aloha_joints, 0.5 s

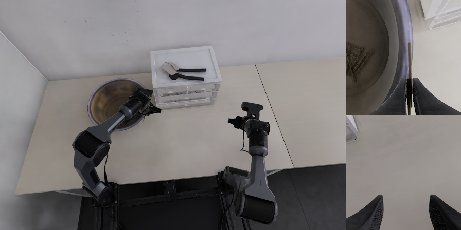R joints -12 55 -41 0 49 0, 221 -376 196, 48 -18 -86, -33 -94 2, 50. L joints -40 108 -84 13 59 -29, 358 83 137, 28 4 -96, -22 -97 -10, 6. Camera -115 -32 988, 46 -2 -89, -9 -100 -2
[-0.705, 1.878, -1.466, 0.230, 1.036, -0.507, 0.06, -0.204, 0.958, -0.710, -0.001, 0.864, -0.003, 0.50]

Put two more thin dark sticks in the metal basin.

[-0.497, 1.862, -1.468, 0.063, 1.051, -0.269, 0.00, -0.204, 0.958, -0.710, -0.001, 0.864, -0.003, 0.51]
